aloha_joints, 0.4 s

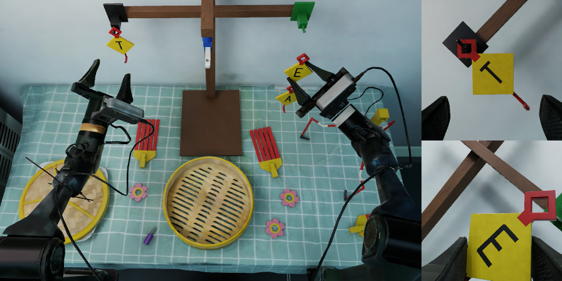R joints -14 95 -59 -61 -63 7, 451 -214 336, 76 64 11, 42 -63 66, 47. L joints -1 89 -47 15 -51 32, 459 233 339, 95 -21 21, 0 -70 -71, 72. Camera 0 -10 949, 41 1 -91, 0 -100 -1
[-0.020, 1.554, -0.827, 0.255, -0.898, 0.564, 0.72, -0.238, 1.658, -1.028, -1.067, -1.092, 0.113, 0.47]

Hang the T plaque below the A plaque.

[-0.020, 1.554, -0.827, 0.254, -0.898, 0.564, 0.72, -0.239, 1.691, -1.118, -1.115, -1.064, 0.183, 0.37]
